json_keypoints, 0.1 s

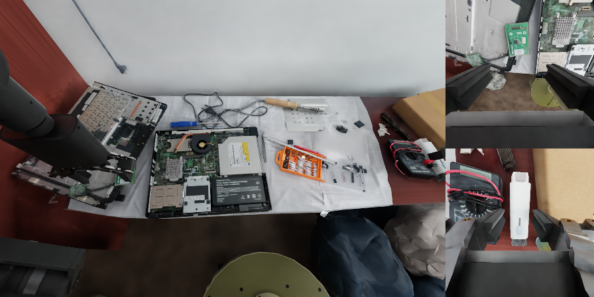R 462 -508 53, 20 -2 -98, 7 -100 3, 46. L 404 423 131, -1 1 -100, 1 -100 -1, 78. Camera 240 184 555, 48 -5 -88, -6 -100 2
{"right": {"points": [437.9, -506.2, 170.3, 459.8, -475.5, 51.7, 464.7, -541.0, 53.9]}, "left": {"points": [405.7, 421.8, 251.0, 404.4, 374.0, 130.6, 403.7, 471.5, 131.4]}}

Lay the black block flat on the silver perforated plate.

{"right": {"points": [447.7, -498.9, 203.7, 467.7, -469.7, 85.0, 474.7, -530.5, 87.1]}, "left": {"points": [405.6, 422.0, 251.0, 404.4, 374.0, 130.7, 403.7, 471.6, 131.3]}}
